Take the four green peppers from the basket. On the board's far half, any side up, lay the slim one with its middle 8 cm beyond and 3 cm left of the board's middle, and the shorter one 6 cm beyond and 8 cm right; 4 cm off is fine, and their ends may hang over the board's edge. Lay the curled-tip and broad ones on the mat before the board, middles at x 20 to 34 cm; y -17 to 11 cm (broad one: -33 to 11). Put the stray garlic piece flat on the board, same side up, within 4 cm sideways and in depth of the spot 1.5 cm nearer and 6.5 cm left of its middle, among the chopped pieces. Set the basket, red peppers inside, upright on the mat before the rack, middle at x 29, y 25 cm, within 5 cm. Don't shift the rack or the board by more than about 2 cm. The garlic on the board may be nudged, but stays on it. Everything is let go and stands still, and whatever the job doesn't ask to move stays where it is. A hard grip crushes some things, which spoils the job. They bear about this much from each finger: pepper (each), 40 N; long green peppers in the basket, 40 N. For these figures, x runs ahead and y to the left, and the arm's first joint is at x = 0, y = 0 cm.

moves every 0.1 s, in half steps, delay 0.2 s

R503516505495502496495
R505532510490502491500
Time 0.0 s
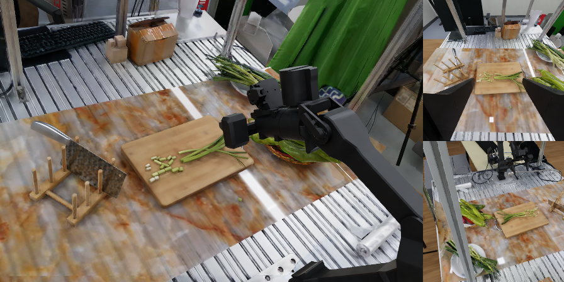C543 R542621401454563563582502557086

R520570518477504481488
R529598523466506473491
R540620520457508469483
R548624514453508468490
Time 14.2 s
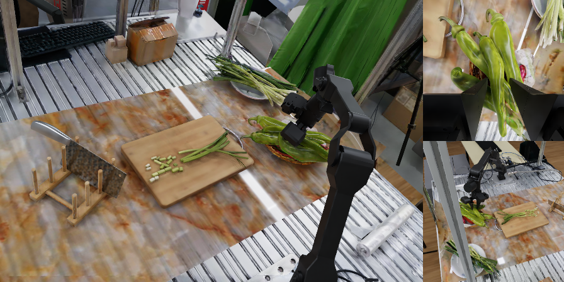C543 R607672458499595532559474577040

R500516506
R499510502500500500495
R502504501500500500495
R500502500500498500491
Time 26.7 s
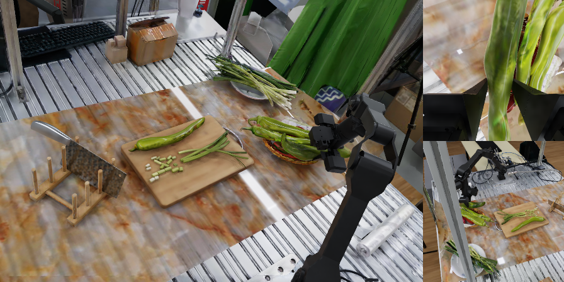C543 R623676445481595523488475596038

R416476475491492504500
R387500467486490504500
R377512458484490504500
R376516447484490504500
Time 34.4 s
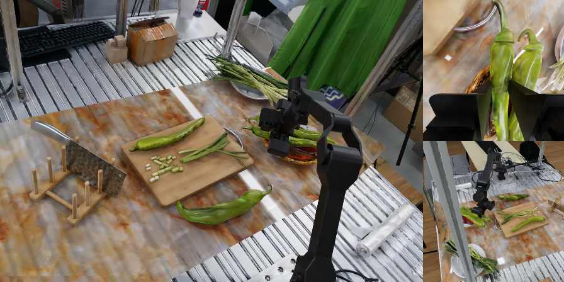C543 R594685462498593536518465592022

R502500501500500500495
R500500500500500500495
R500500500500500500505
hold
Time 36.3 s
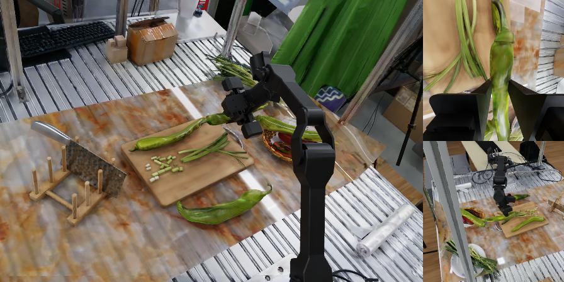C543 R545672457461589521446459573022

R461554491496482501500
R478562496494492498500
R488550497
R493540496496498499500
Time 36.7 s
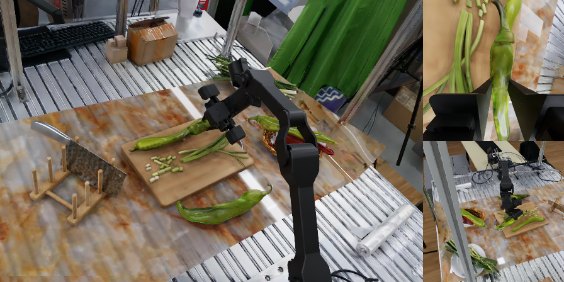C543 R535683454457589512435460565022

R497526497
R496518499
R499510498
R499506498
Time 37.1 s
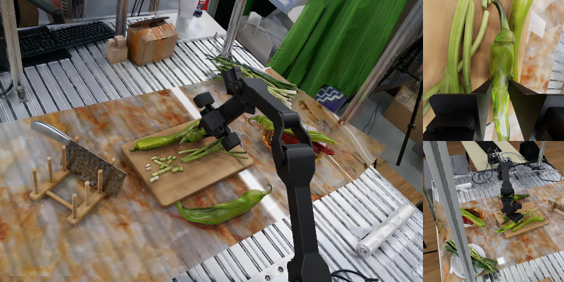C543 R534688454457590511435461565022

R499506498
R499504498
hold
R501504498
hold
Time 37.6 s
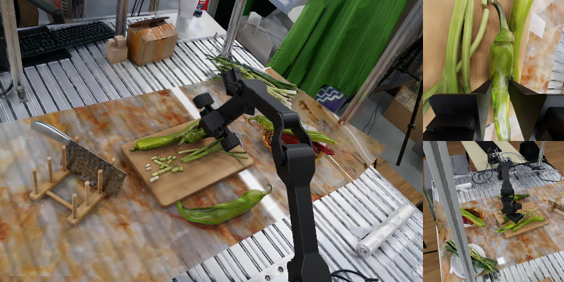C543 R534688454457590511435461565022

hold
hold
hold
R500502500498500499514
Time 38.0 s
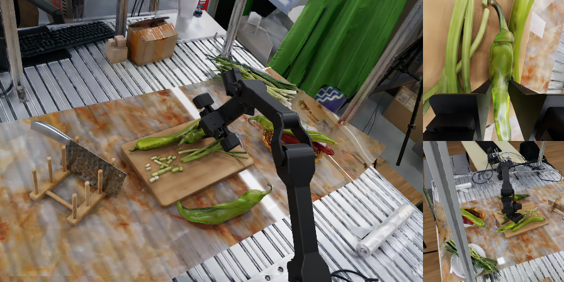C543 R534688454457590511435461565022

R500502500498500499512
R500500500500500500506
hold
hold
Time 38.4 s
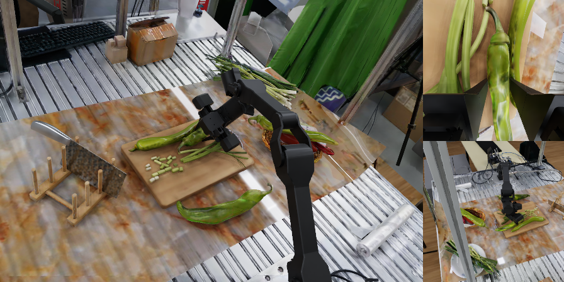C543 R534689453457590510435462565033

hold
hold
R502488501502500501506
R506478500502500501506
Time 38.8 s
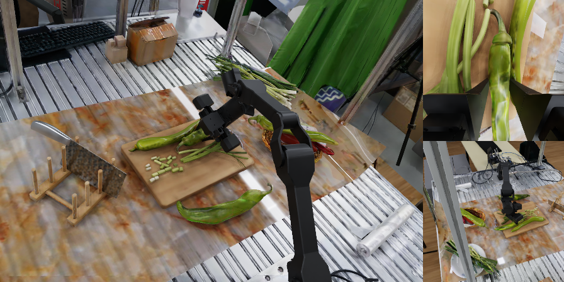C543 R534689453457590510435462565033

R516456496
R524436497
R545434503501514496500
R561440512499526496500
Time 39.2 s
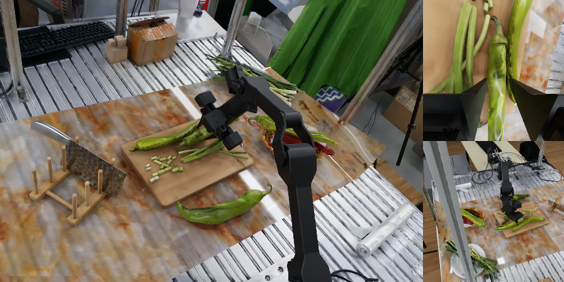C543 R538680453457590511435461566039

R588458526498546493505
R606472537497558489505
R614476538499566489507
R615478536498566491500
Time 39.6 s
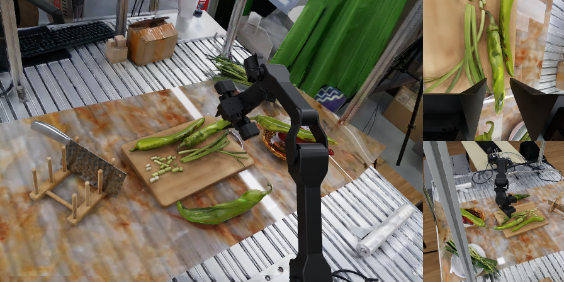C543 R552673458466592520453465581045

R615478527502566494506
R617474526504568495500
R617478520504568495507
R614476517506564495500
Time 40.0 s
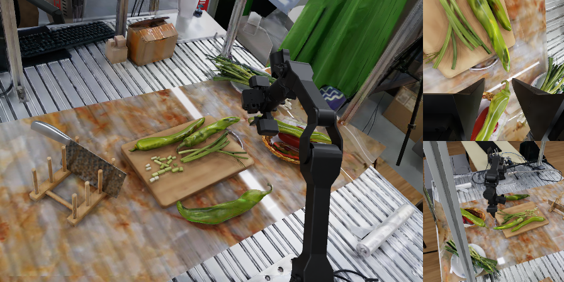C543 R576669465485593532492466594051

R596494514506554495500
R577506514505542497500
R542524512502524499500
R518534511500510500500
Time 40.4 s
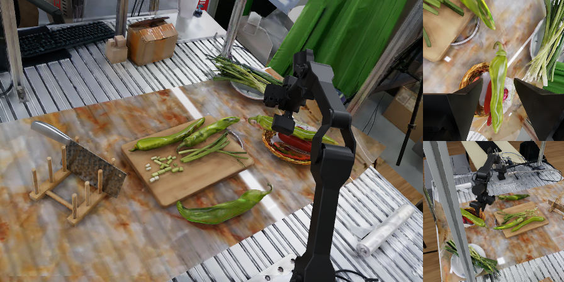C543 R596667468502593538526463589056

R505522506
R502506501
hold
hold
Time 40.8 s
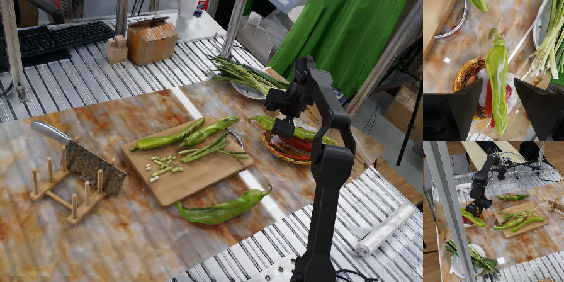C543 R598672469504593537530463588056

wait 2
R500512506
R500528513500496500500
R499538516
R502540515498494499500
R502530513
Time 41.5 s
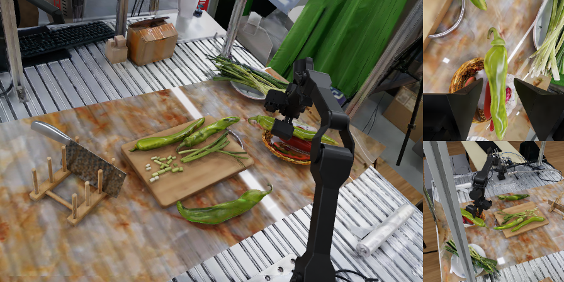C543 R598676471503593537529463588056

R503524511500496500500
R502518509
R500514506
R501508502500498500495
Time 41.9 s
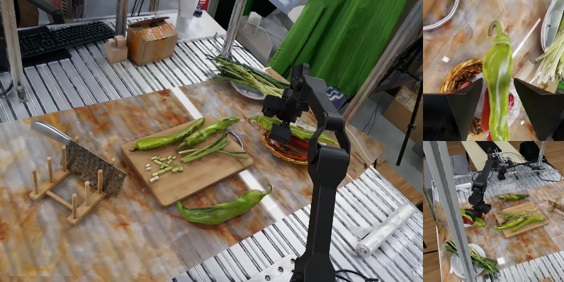C543 R599682473503593537527463589056

R500502500500500500495
R498502499500500500491
R500502500500500500491
R500500500500500500491
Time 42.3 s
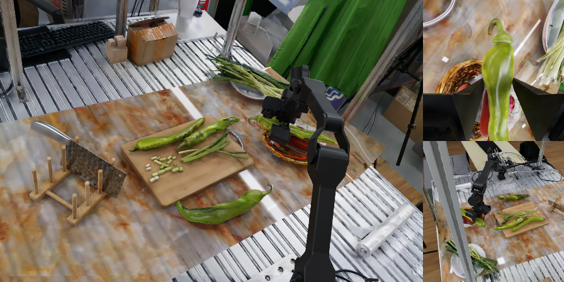C543 R599683473502593537526463589046

R499498502500500500491
R498500499500500500491
R500498500500500500491
R500502500500500500491
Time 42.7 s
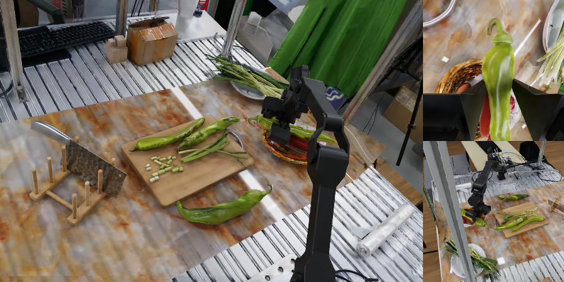C543 R599683474502593537526463589040

R502500501500500500495
R500500500500500500495
R500498500500500500495
R500500500500500500506
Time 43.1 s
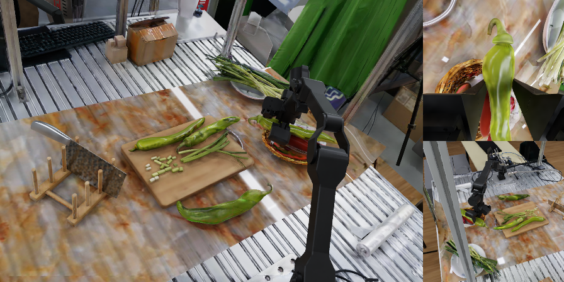C543 R599683474502593537526463589039

hold
hold
hold
R499476496502500501500
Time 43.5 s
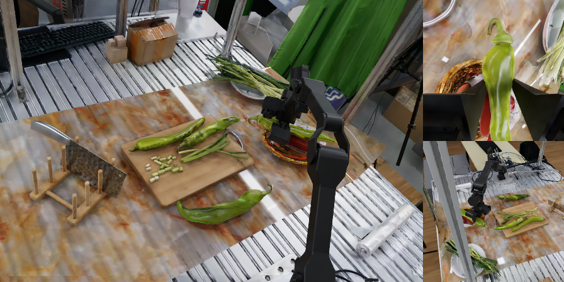C543 R599683474502593537526463589040

R498454491504500499500
R500436479504496499500
R499430468504494501500
R496458443497484503500
R495486424493476504500
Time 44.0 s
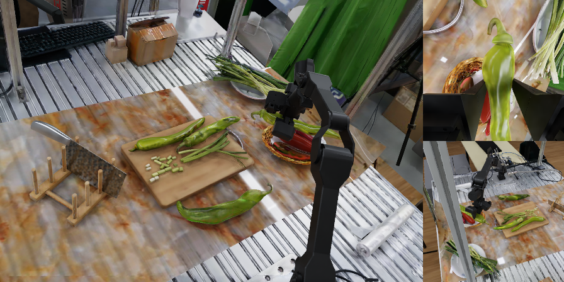C543 R598672470501592540524461589040

R491516397490470507500
R490530378487468509500
R484534370489466509500
R481536372491468510500
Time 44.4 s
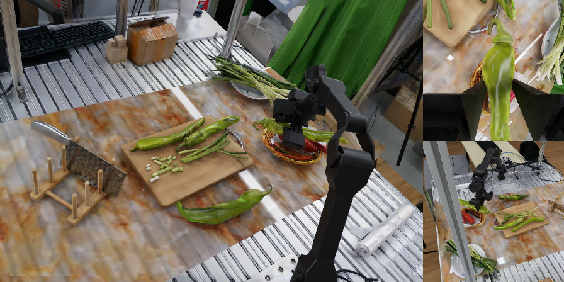C543 R597672450489594533509468594040

R483546389495476509500
R484552406498480508500
R490554435498488506500
R493554458497492503500
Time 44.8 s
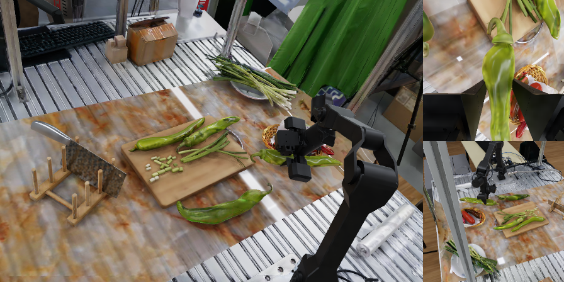C543 R593681426477594525493472596040

R495542480
R498536487
R498524493
R500520494
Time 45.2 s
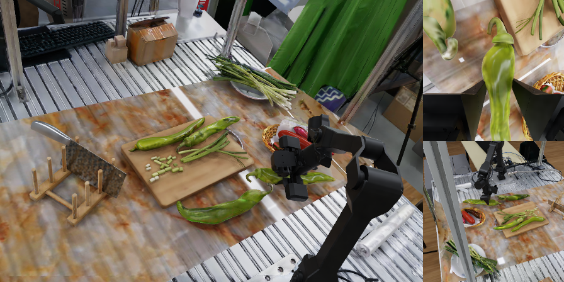C543 R593689421476594524491473596040

R499510498
R501504498
hold
hold
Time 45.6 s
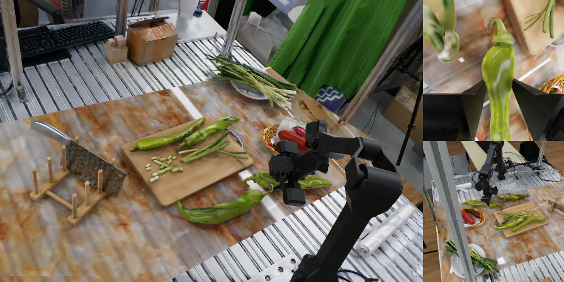C543 R592691421476594524491473596040

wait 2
R498500499500500500514
R498500499500500500512
R500500500500500500506
hold
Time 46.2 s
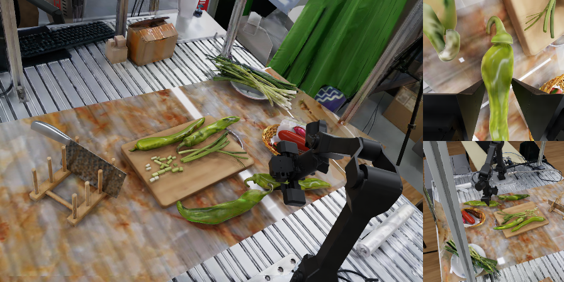C543 R592691420476594524491473596055

hold
hold
hold
hold
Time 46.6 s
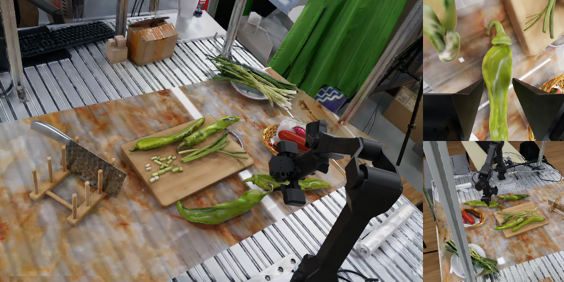C543 R592691420476594524491473596050

R502490499500500500510
R505478497500500500510
R510452493
R514434489500502500500
R515438506497516497500
R514450523493530494500
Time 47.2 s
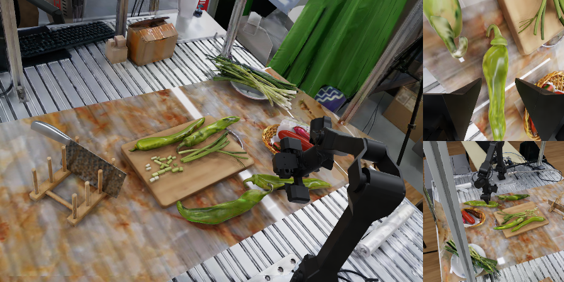C543 R594683419476594524491473596060

R511464549495548490495
R508478565493562488495
R503486576500568487491
R501492575504568487491
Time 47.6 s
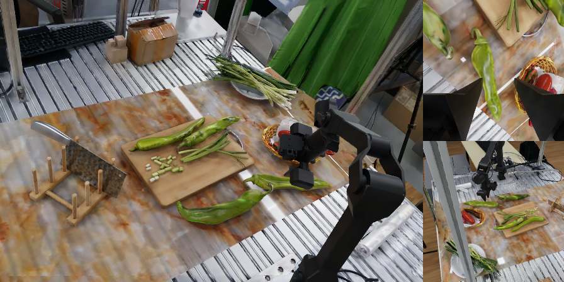C543 R597675430493596526523476594052

R497506566507556490491
R496516557509546492491
R499532537504526495495
R501540523502512499494
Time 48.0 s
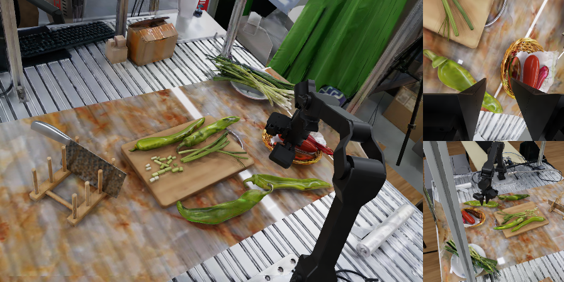C543 R596676441509595529551470581033

R502528509500504500491
R501510502
hold
hold
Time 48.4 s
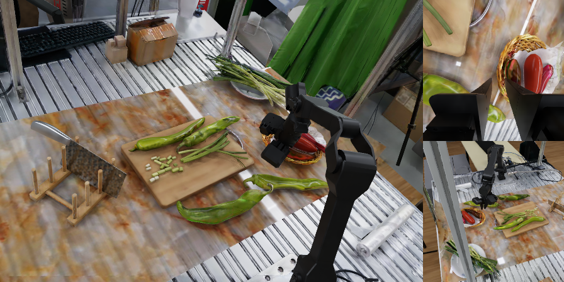C543 R597681444512595529555469577028

hold
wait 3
R506518502
R512540503500498500500
R510544507
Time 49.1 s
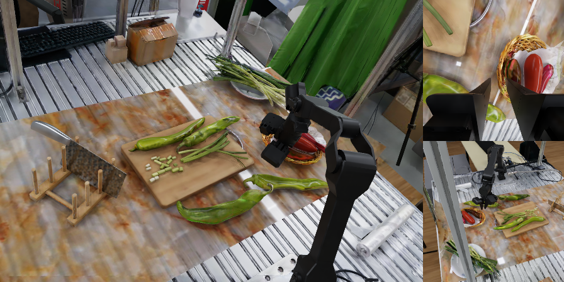C543 R597683444512595530556469577026

R508540509
R504528507
R502522507
R501512504500500500474
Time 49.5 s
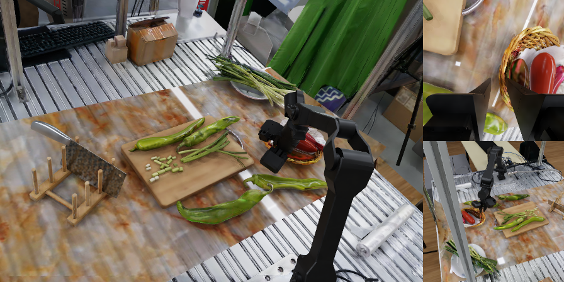C543 R598690446512595530555469578026

R499504502500500500474
R501502498498500499487
R499506496498500499492
R501506496498500499492
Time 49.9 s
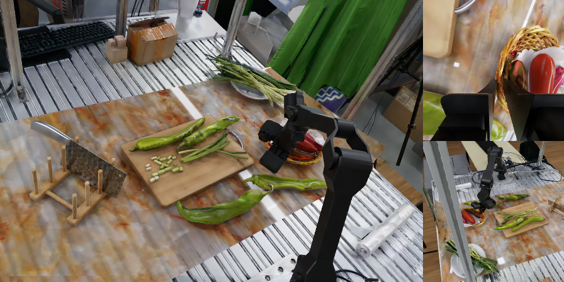C543 R599690447512594531555468577009

R499506496498500501492
R501504496
hold
R499504498
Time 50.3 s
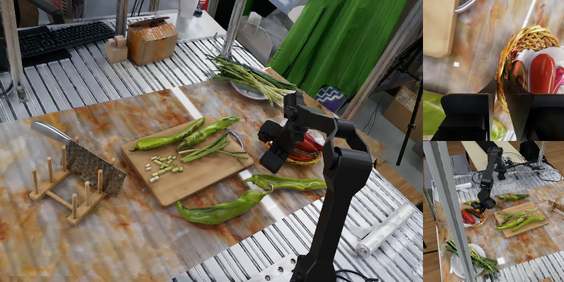C543 R599690447512594531555468577009

R499504498
R499504498
R499504498
R499504498
R501504498
hold
R499484496505494497492
R498462493509490496492
R494434486514484494492
R494412484519478491493
R486404477522474488495
R478406469522474488500
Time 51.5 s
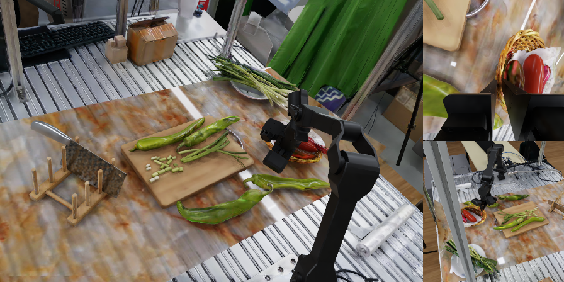C543 R598680444512591539546460579003

R456414460520472489500
R439422453519470491500
R414442439514470494497
R397456430510470495497
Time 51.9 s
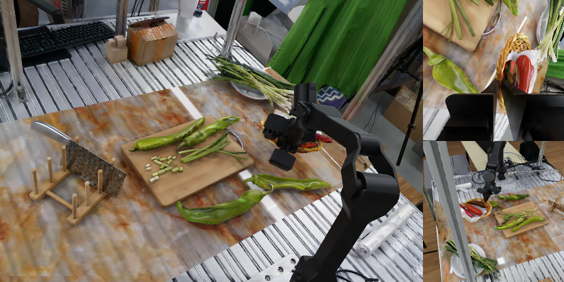C543 R590665436508586551527449582003

R392466420507468498497
R396472413506468500497
R403478405506468500497
R405480399508468500497
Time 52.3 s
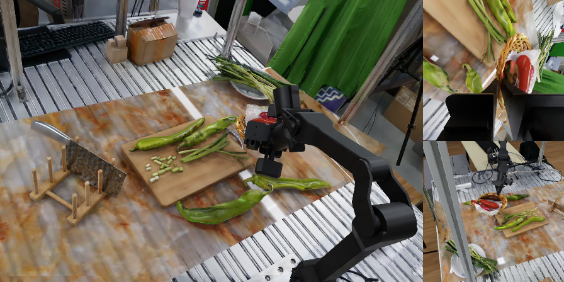C543 R567658417495583556505445583003

R409486398506464500497
R409490398506462502497
R412494395506460502497
R413498393506458502497
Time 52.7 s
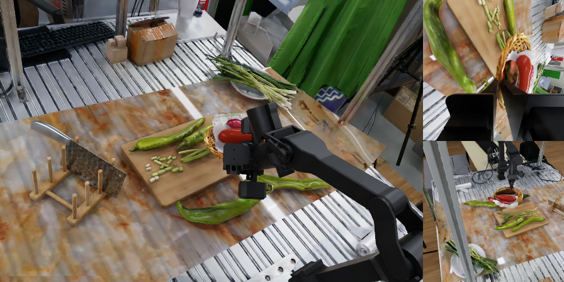C543 R551656399483582555486443581003

R413496393503458503497
R413498393501456502497
R416498390501456502497
R421498387501456502497
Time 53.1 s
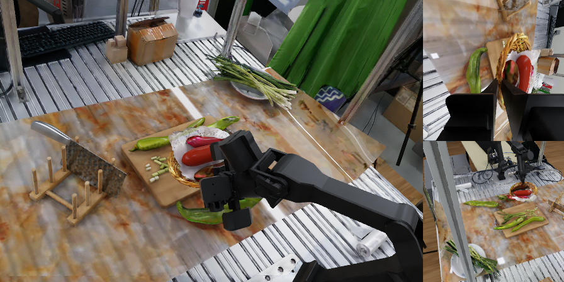C543 R531657374465581547460442571003

R429498381501458502497
R436498377501458502497
R448506385501462502497
R459516398501468502497
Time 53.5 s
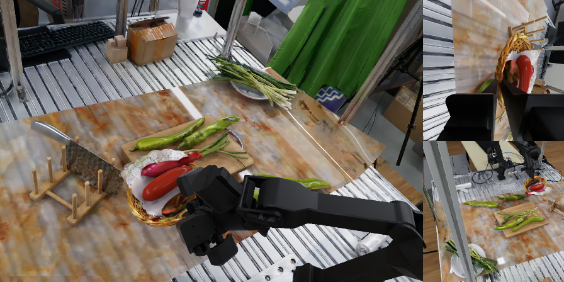C543 R519659353454581536443442558003

R471536427500478500497
R480550448500486500497
R488566476500494500497
R493578490498496499497
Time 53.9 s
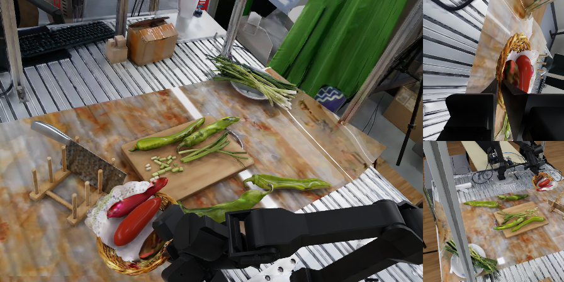C543 R514666337450582527433443547003

R500570500
R502556499
R501540498
R496534501
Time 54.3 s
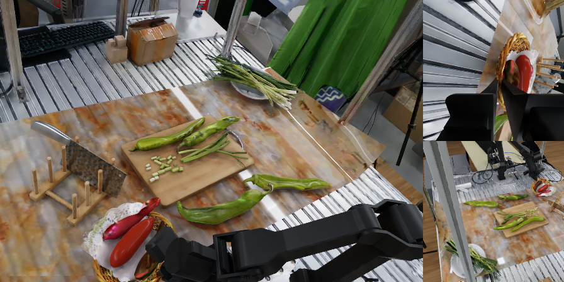C543 R514682335450583525431445547003

R495528503
R496528501
R498524499
R500518500
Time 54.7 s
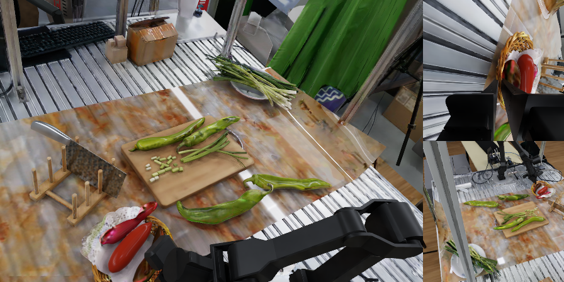C543 R514687335449582526432443547003

R500510500
hold
hold
hold
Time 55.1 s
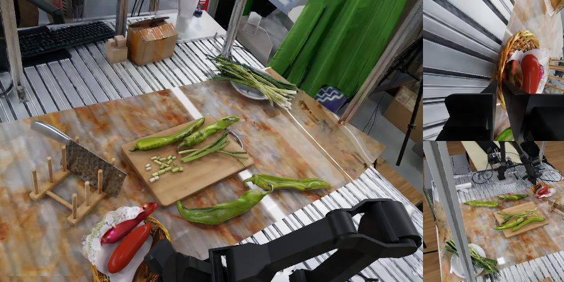C543 R514690335449582525432443547004

R500498500500500500519
R502500501500500500519
R500498500500500500516
hold
R496496501
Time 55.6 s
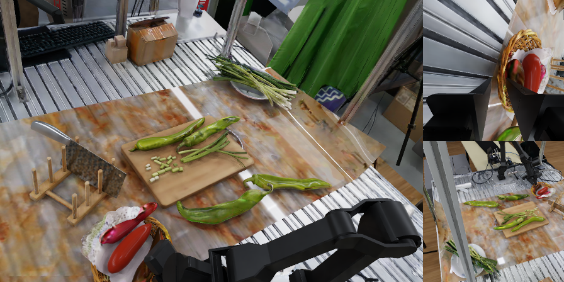C543 R514690335449582525432444547022

R496498499
hold
R510484493
R520470489
